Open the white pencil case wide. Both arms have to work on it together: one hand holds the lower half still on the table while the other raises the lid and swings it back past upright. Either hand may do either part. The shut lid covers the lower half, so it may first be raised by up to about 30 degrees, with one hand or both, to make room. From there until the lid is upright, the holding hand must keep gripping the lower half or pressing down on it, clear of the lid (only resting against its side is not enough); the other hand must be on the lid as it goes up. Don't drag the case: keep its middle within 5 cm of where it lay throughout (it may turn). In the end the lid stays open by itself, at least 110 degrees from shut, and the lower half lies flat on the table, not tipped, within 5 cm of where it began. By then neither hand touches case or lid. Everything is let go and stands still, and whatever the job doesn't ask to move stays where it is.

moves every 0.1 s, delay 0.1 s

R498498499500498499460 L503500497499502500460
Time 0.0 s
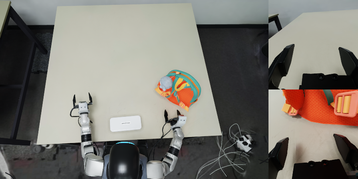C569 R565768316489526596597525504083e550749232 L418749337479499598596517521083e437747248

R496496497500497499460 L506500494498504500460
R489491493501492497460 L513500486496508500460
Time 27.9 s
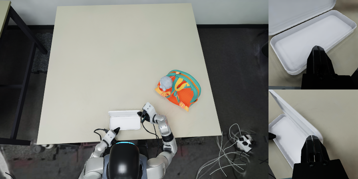C569 R507751307425555536555524580000e553739255 L479767285558538572578500438000e436742212

R506512519499503496500 L499505498
R506510515500503496500 L499505498
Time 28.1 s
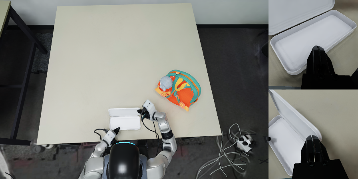C569 R507753311425555536556524580000e552738257 L479767285558538572578500438000e436742212

R506507510500503497500 L499504498
R506504507501502497500 L499505498
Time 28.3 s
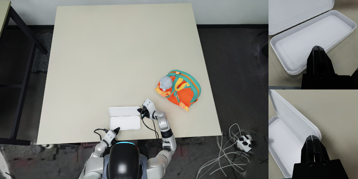C569 R508754312425556536556525579000e552738258 L479767285558538572578500438000e436742212

R506503505501502496500 L499505498
R506503505501502496500 L499505499
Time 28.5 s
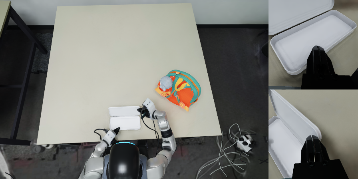C569 R507754312425555536556525579000e552738258 L479767285558538572578500438000e436742212

R506503505501503496500 L499505498
R506502505501503496500 L499505498
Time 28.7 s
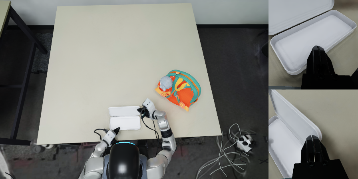C569 R507755312425555536556524580000e552738258 L479767285558538572578500438000e436742212

R506502505501503496500 L499505498
R506502505501503496500 L499505498
R506502505501503497500 L499505498
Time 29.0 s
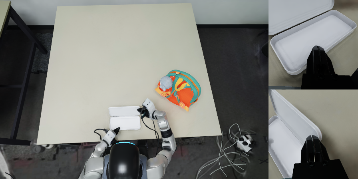C569 R507755312425555536556524579000e552738258 L479767285558538572578500438000e436742212

R506502505501503497500 L499505498
R506502505500503497500 L500505498
R507502505500503497500 L499505498
R507502505501503497500 L499505498
R506502505501503497500 L499504499
R506502505501503497500 L499505498
R507502505501503496500 L500505498
R507502505501503496500 L500504498
R507502505501503497500 L499505498
R507502505501503497500 L499504499
R507502505501503497500 L499505499
R507502505500503496500 L499505498
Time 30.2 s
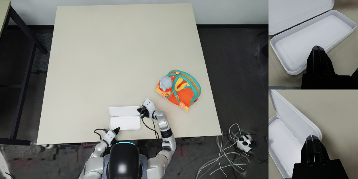C569 R507754312425555536556524580000e552738258 L479767285558538572578500438000e436742212

R507502505500503496500 L499504498
R507502505500503497500 L499504499
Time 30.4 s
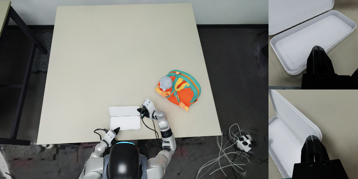C569 R507755312425556536556524579000e552738258 L479767285558538572578500438000e436742212

R507502505501503497500 L499505498
R507502505501503497500 L499505498
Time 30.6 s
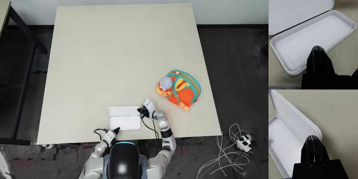C569 R507755312425556536556525579000e552738258 L479767285558538572578500438000e436742212

R508501503501503497500 L499498498
R510499500501503497500 L499492498
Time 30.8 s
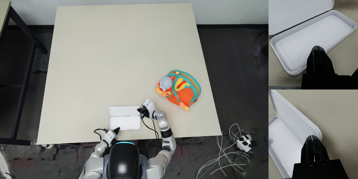C569 R507755312425556535556524580000e552738258 L479767285558538572578500438000e436742212

R518497499501503497500 L499482498
R525496499501503497500 L499473499
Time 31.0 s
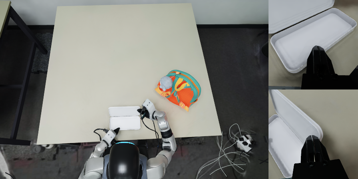C569 R508755311425556535556524580000e553738257 L479767285557541571578500438000e436742211

R527494497501503498500 L495468498
R526493495501503498500 L488471495
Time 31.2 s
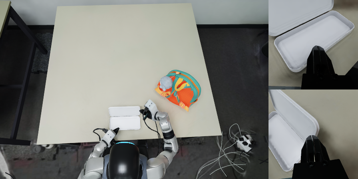C569 R513754310426557535556524579000e555737255 L478761284556542571579500438000e435741211

R527491495501503499540 L484474494502500498540
R527491495501503499540 L484473494503500498540
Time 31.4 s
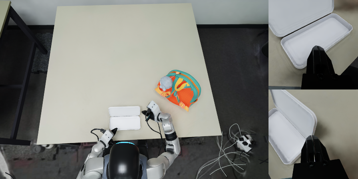C569 R516753308426558535556524579011e558736253 L474758283555543571579500439011e432738210

R526492495502503499540 L485474494503501498540
R525492495502503499540 L488469495504501496540
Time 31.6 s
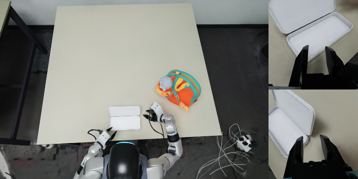C569 R520752306426557535556524579044e560735250 L470757280555546570578501438044e426732209

R522492497502503498539 L492467499505499494538e472458504
R521493499502503498524 L494469500506500495523
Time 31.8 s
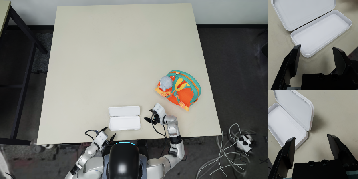C569 R522752304426557535556524579067e561734248 L467755279555546570578500438067e421726210

R517495500502503498508 L498474502506500495508
R515496502501503499500 L500478503506500496500
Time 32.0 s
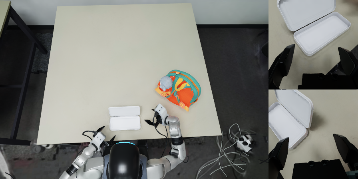C569 R525751303426557535556523579082e563733247 L465751279554545571579500439082e418719210

R511497503501503499500 L503483503505501497500
R509498504501504498500 L505486502505502497500
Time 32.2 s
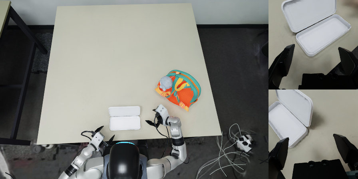C569 R526750302425556535555524580082e563733246 L464750279555544571579500439082e417717210

R508499505501504498500 L505488503504501497500
R508499505501504498500 L505490502504501498500
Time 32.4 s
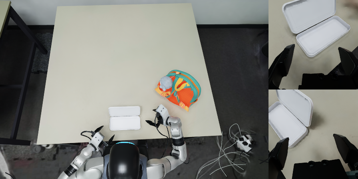C569 R526750302425556535555524580082e563733246 L465749279555543572579500439082e417717210

R509500505501504498500 L504491502503501498500
R508500505501504498500 L505491501503502498500
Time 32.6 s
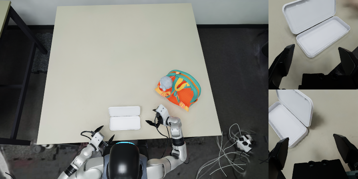C569 R526750302425556535555523580082e563733246 L465749279555543572580500439082e417717210

R508500505500504498500 L505491501503502498500
R508499505500504498500 L504491502503501498500
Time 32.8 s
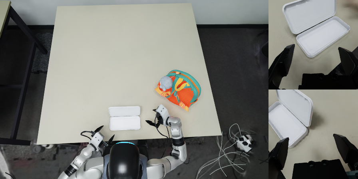C569 R526750302425556535555523580082e563733246 L465749279555543572579500439082e417717210

R508499505500504498500 L504491502503501499500
R508499505501504498500 L504491502503501499500
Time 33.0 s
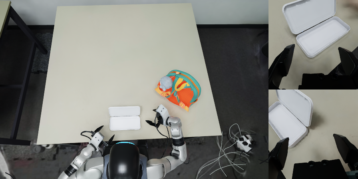C569 R526750302425556535556524580082e563733246 L465749279555543572579500439082e417717210

R508499505501503497500 L505491502503501498500
R508499505501503497500 L505490501503501498500
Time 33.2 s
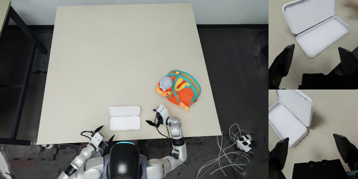C569 R526750302425556535556524580082e563733246 L465749279555543572579500439082e417716210

R508499505501503497500 L505490501503502498500
R508500505501504498500 L506490501503502498500
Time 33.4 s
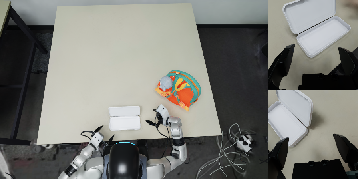C569 R526750302425556535555524580082e563733246 L464750279555543572579500439082e417716210

R508500505501504498500 L505490502504501498500
R506500505501503498500 L505490502504501498500
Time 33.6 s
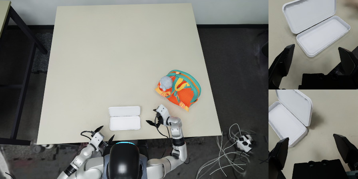C569 R526750303426557536556523580082e564733246 L464749279555543571579500439082e417716210

R506500504500503498500 L505490502504501498500
R506500504500503498500 L505491502503502498500
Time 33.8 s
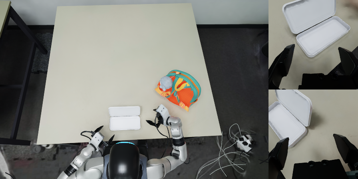C569 R526750303426557536556523580082e564733246 L465749279555543572579500439082e417716210

R506500504500503498500 L505491502503502498500
R506500504500503498500 L505491502503501498500
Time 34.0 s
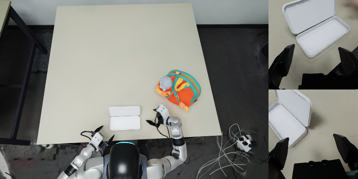C569 R526750303426557536556523579082e564733246 L465749279555543572579500439082e417716210

R506501503500503498500 L504491502503501498500
R506501503501503498500 L505491502503501498500
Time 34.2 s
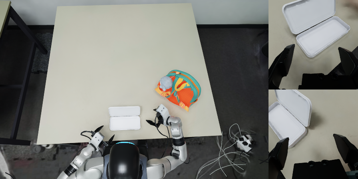C569 R526750303426557536556523579082e564733246 L465749279555543572579500439082e417716210

R505501503501502498500 L505491502503501498500
R505500503 L505491502503501498500
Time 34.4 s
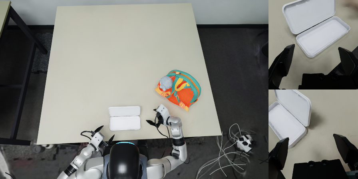C569 R526750303426557536556523579082e564733246 L465749279555543572579500439082e417716210

R505500504 L505491501503501498500
R505500503500503498500 L505491501503502498500
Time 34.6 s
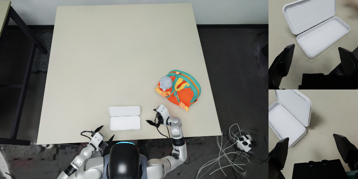C569 R526750303426557536556523579082e564733246 L465749279555543572579500439082e417716210

R506500504500503498500 L505492501503502498500
R506500503500503498500 L505492501503501498500
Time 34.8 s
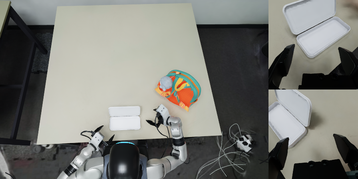C569 R526750303426557536557523579082e564733246 L465749280555542572579500439082e417716210

R505500503 L504493501503501498500
R505500503 L504493501502501498500
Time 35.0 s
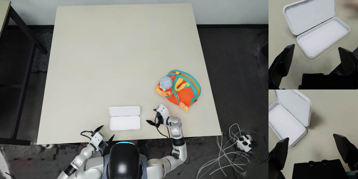C569 R526750303426557536557523579082e564733246 L465749280555542572580500439082e417716210

R505500503 L504493501503501499500
R505500503 L503493501
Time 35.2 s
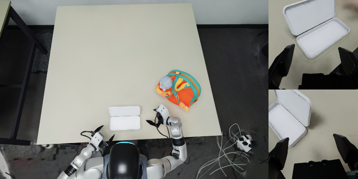C569 R526750303426557536557523579082e564733246 L465749280555542572580500439082e417716210

R505500503 L504493501
R505500503 L504493500
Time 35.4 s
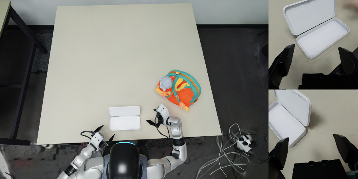C569 R527750303427557537557523579082e564733246 L465749280555542572580499439082e417716210

R504500503 L504493500
R503500502 L504493500
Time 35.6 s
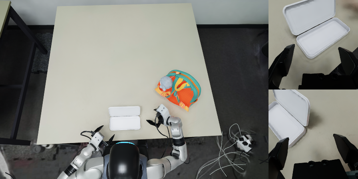C569 R527750303427557537558523578082e564733246 L465749279555542572580499440082e417716210

R502500501 L504493501502502499500
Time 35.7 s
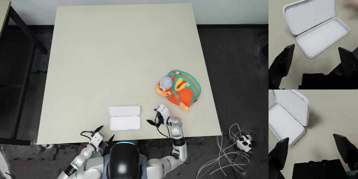C569 R527750303427557537558523578082e564733246 L465749279555542572580499440082e417716210

done
